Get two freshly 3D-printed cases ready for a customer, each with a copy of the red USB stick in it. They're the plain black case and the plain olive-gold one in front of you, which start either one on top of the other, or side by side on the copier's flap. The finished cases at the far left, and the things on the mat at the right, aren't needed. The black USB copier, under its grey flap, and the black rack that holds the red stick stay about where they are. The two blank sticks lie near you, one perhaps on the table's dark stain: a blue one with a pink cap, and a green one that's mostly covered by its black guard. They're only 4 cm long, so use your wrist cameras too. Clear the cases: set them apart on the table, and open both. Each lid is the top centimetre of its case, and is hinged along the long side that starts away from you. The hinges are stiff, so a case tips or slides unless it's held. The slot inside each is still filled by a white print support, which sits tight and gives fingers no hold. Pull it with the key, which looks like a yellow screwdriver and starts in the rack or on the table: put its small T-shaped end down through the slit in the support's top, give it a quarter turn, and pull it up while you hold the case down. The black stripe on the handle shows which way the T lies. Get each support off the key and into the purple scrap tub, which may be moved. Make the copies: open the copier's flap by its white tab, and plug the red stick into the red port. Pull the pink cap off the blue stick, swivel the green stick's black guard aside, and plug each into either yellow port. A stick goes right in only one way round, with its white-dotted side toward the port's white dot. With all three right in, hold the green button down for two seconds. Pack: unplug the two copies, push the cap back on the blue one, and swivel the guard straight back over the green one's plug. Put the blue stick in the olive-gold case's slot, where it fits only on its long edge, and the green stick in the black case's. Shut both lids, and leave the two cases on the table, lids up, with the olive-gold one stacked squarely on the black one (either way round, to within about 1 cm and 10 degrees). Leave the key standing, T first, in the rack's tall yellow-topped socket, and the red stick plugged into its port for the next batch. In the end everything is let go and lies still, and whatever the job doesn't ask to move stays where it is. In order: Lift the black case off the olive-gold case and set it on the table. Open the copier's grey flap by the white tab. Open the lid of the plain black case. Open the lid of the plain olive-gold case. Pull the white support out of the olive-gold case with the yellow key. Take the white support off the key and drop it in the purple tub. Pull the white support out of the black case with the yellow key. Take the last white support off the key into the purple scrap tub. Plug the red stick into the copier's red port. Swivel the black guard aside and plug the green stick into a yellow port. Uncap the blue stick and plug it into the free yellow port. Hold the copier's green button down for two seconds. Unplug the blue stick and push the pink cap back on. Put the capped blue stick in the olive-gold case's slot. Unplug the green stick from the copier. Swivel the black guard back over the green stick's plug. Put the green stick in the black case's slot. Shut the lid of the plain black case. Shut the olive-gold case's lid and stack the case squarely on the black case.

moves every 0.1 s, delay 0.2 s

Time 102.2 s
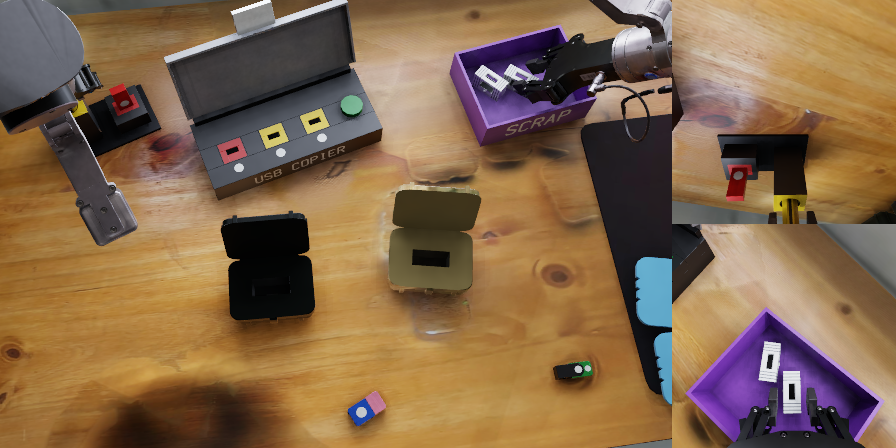C569 R558690376448579532554501584030e602625276 L423676360476588541413500451031e400583272

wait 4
L502485498
L503470496
R500485501 L512477489500501499500
R500470501 L521494481498501499500
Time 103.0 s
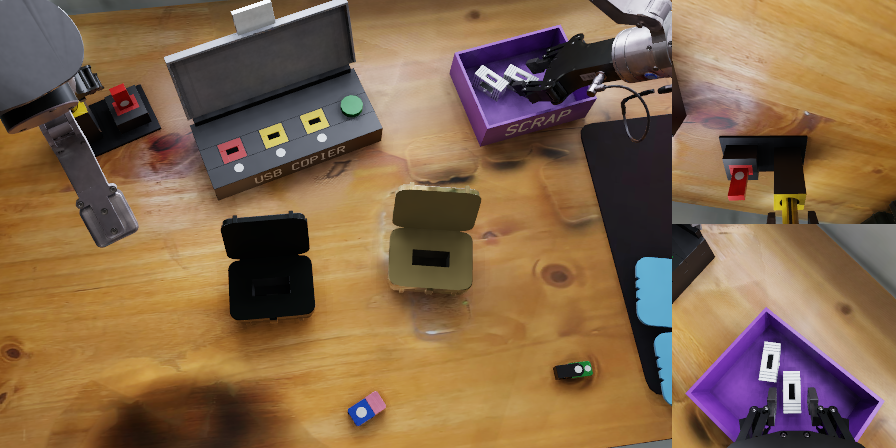C569 R558690376448579532554501584030e602624276 L424671359477588540413499451031e400582271

R499470503 L518502482497501499500
R502484488501497503500 L514504502499502499500
R506494471501494505500 L513508517499501499500
R511499464501494505500 L514512521498501499500
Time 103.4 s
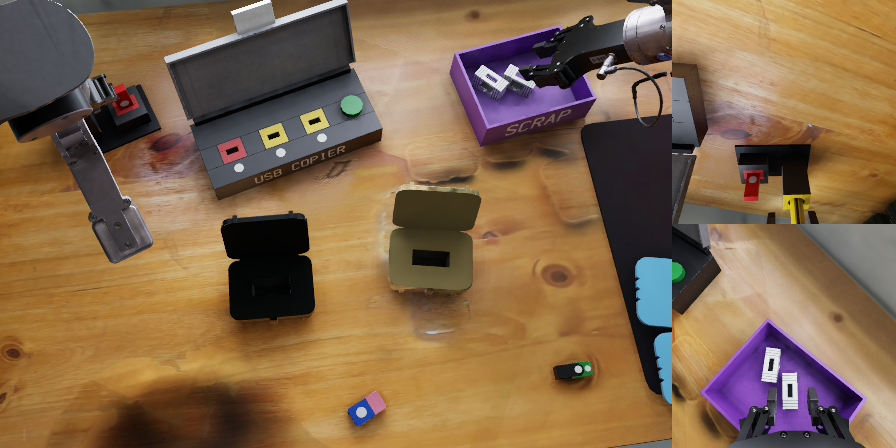C569 R558680374446578532552502585030e606622274 L431670354479590539412500452031e400580271

R506500477501496503500 L508508513
R506501477501496503500 L505511513
R505499470501494505500 L505517518499500499500
R511501464501494505500 L506520521
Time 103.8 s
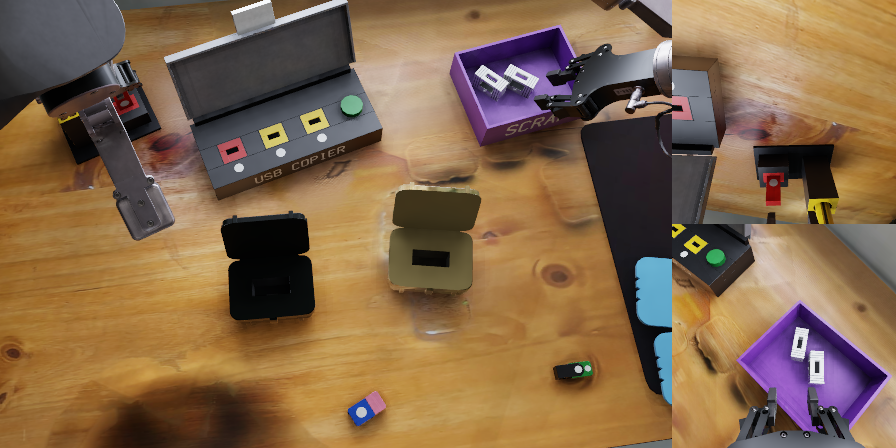C569 R560679363439574529546503589030e614623265 L435675361480590537412500453031e406583277

R506502478501496503500 L503512513
R506503477500496503500 L500510506
R505501469501494505500 L497511505
R511503464501494505500 L496513505
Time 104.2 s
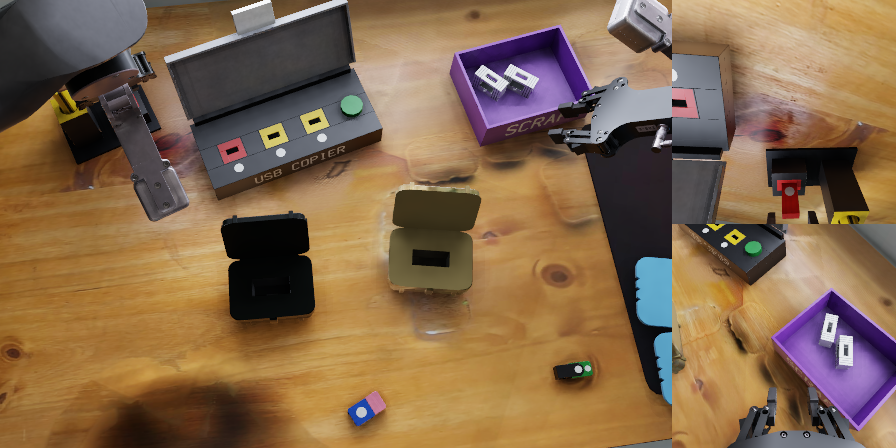C569 R563679352433569526539504592030e620622256 L437680366481591537412500453031e411587281

R507504477500496503500 L497508503
R506505477500496503500 L498504501
R506503470501494505500 L498503502
R510506463501494504500 L498503502
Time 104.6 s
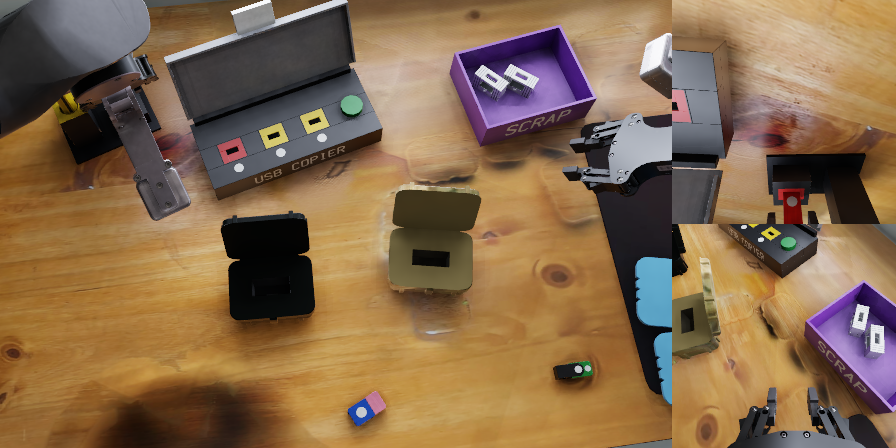C569 R565679341427564522532504595030e624619249 L436684368481591536412500453031e412589282

R506505477500496502500 L498502501
R506506477500496503500 L498501500500501501469
R506505471501494505500 L498501500499501501469
R510508464500494505500 L499501500499500500482
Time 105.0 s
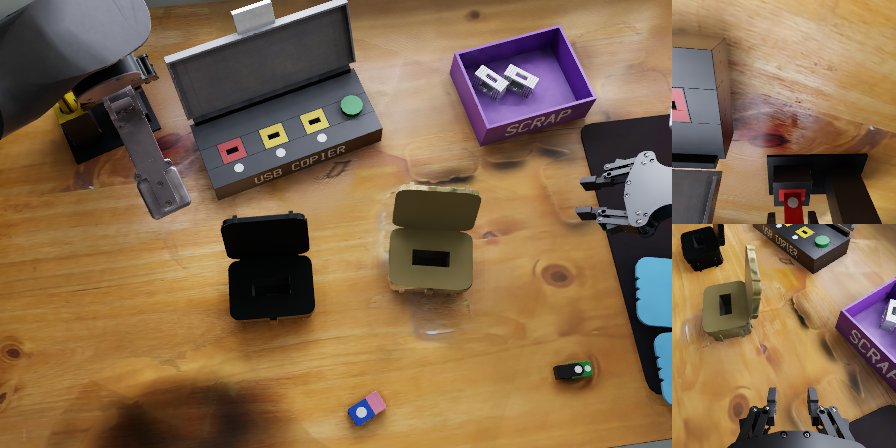C569 R568681330421559517524504597030e628616243 L436684368481591537412500453019e413589282

R506505477500496503500 L499501500500500500483
R506508477500496502500 L499501499500500500483
R506507470501494504500 L499501499500500500483
R509510463500494505500
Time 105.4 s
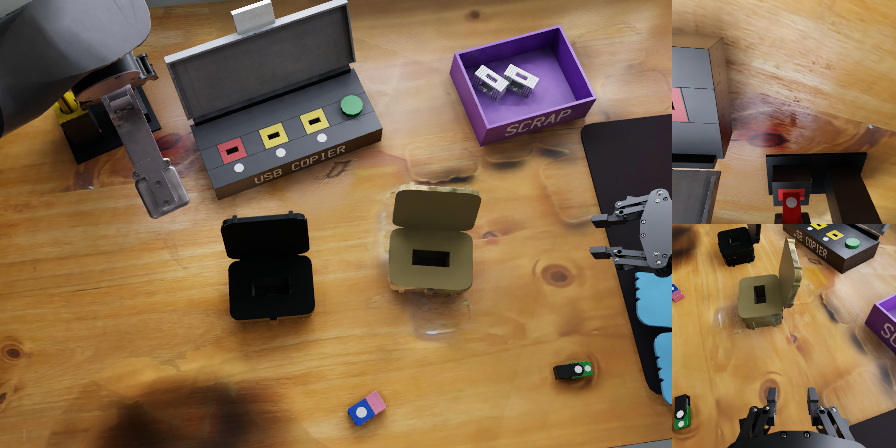C569 R570682319417555512517503598030e630613238 L436684368481591536411500454018e413589282

R506508477500497503500
R507510477500497502500
R507509470501495505500
R509512466500494505500
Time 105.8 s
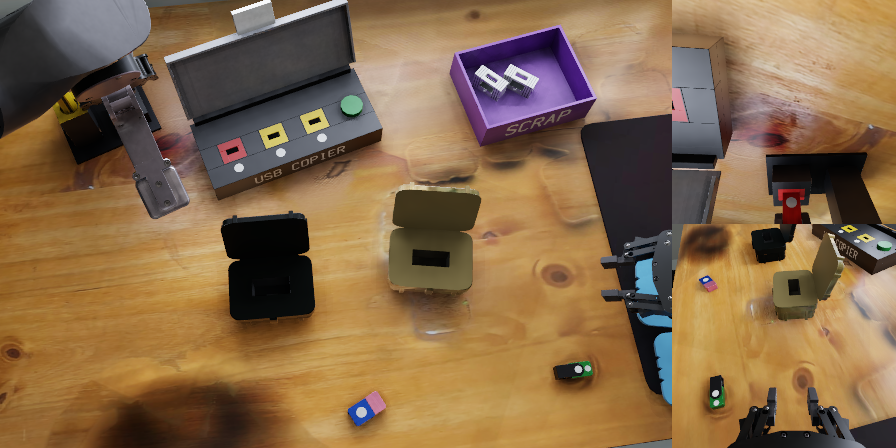C569 R573685308413549508510502599030e631611235 L436684368481591536411500453018e413589282

R506509478499496502500
R505507483500497502500
R504506483501497503500
R504508483500498502500e501497501
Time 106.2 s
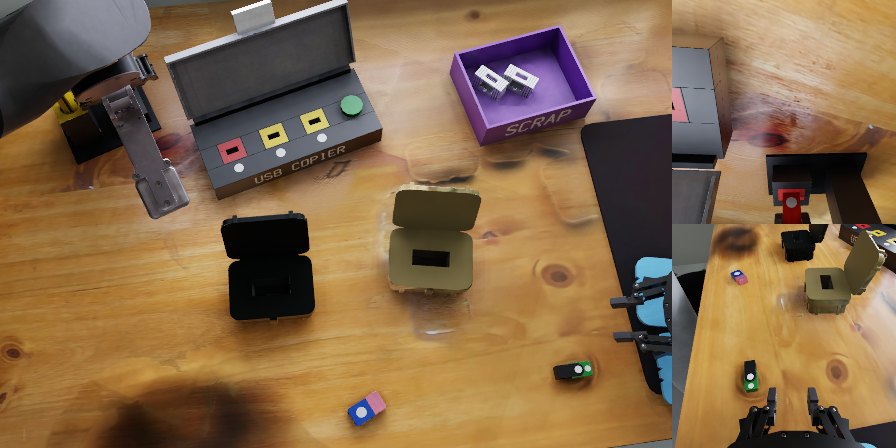C569 R575688298411545502503501600030e631611234 L436684368481591537411500454018e413589282

R503506486500498502500e501497502
R504504490
R503503493500499501500
R502502493
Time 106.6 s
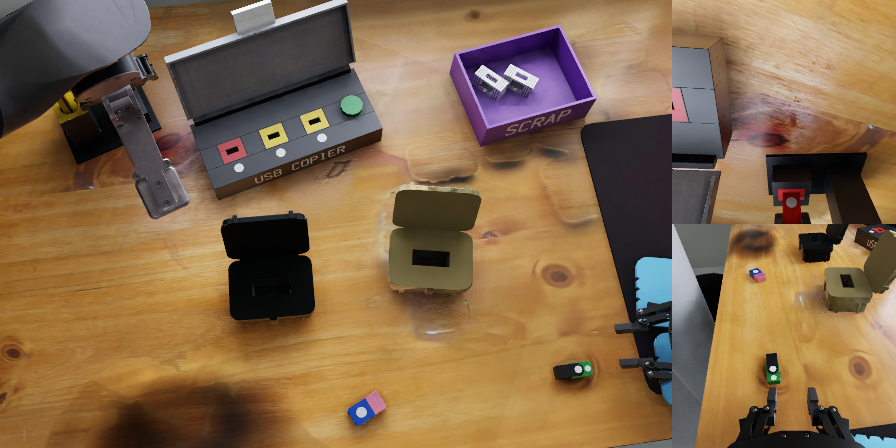C569 R576690292409542499500501600030e631610234 L436684368481591537411500454018e413589282

R501503493500498501500
R501503492
R501503493500499501500
R501502495
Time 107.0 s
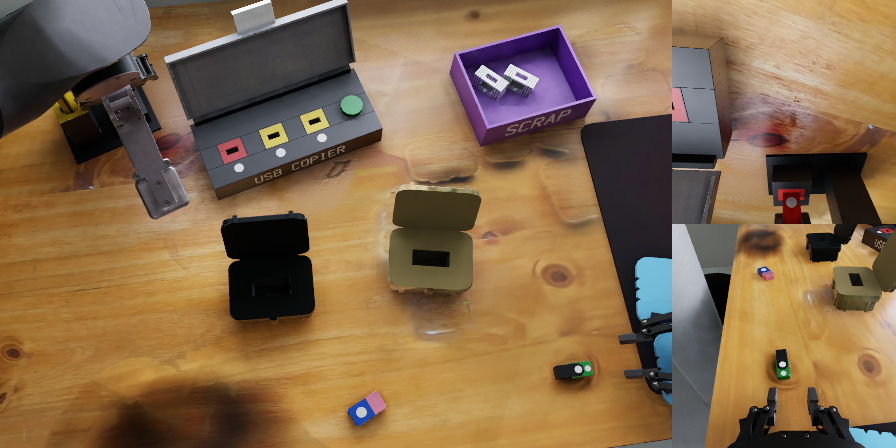C569 R577691290409541497498501600030e631610234 L436684368481591537411500454018e413589282

R501501498
hold
hold
hold
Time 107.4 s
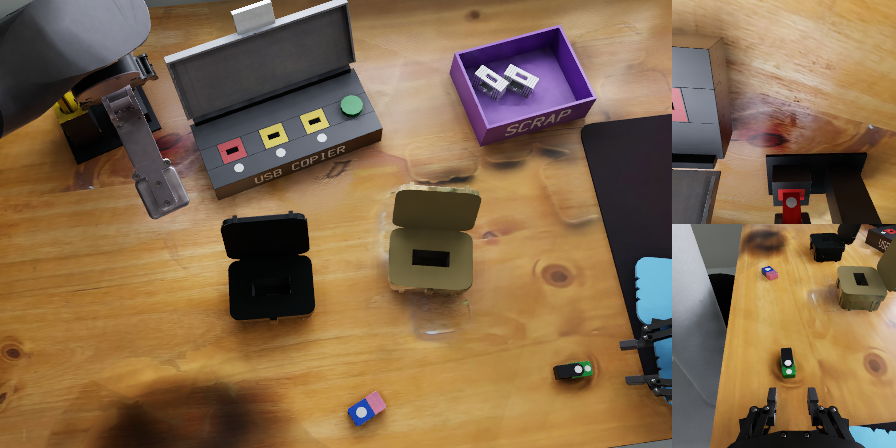C569 R577691288409541497497501600030e631610234 L436684368481591536411500454018e413589282

hold
L499497500
L499492500
L499485500
L499479501
L501463495
L503449488501501500490
L515448483501503500490
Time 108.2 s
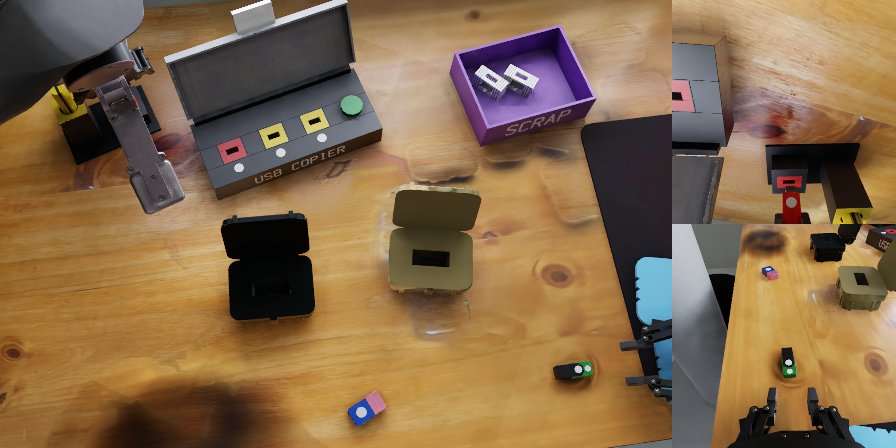C569 R577691288409541497497501600030e631610234 L436677366480592535412499453018e411584280

L524455479501503500490
L531478482
L531498487501502500490
L533509487
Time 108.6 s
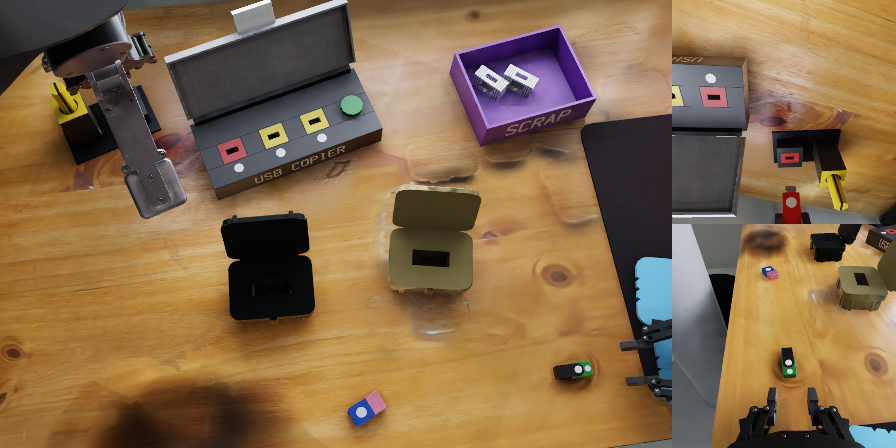C569 R577691288409541497497501600030e631610234 L444661359482591537410500456018e408577277

L520506492
L519510493500502500490
L523517493e515499509
L528521491e519500512
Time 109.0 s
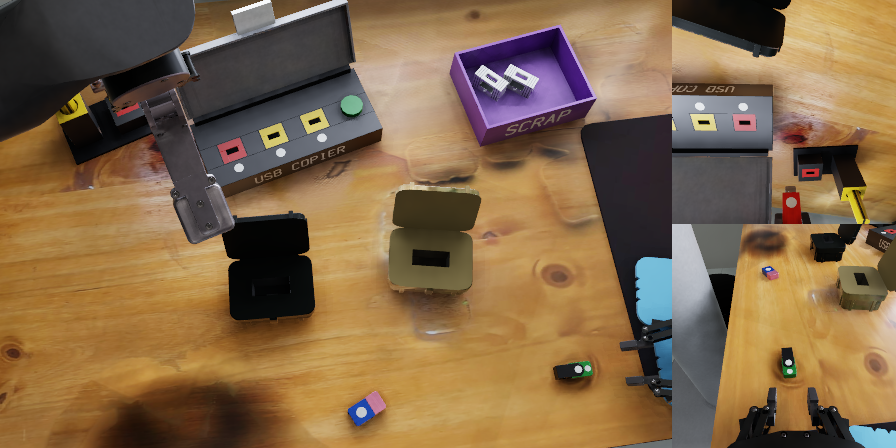C569 R577691288409541497497501600030e631610234 L453664355482591538410500457018e412577279

L517513495
L514512496499502500490
L513513497
L512513498
